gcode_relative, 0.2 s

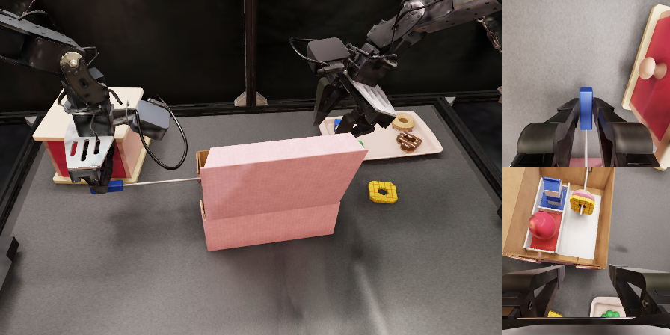R 200 -107 113, -1 49 -87, 97 21 10, 53. L 154 252 70, 0 0 -100, 100 8 0, 14. Camera -314 55 530, 73 -6 -69, -8 -100 0

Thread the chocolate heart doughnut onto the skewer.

T1 G91 G1 X7.6 Y-23.3 Z-2.3 A-5.3 B-1.6 C3.2 S53.5
T2 G91 G1 X0.0 Y0.0 Z0.0 A0.0 B0.0 C0.0 S0.0
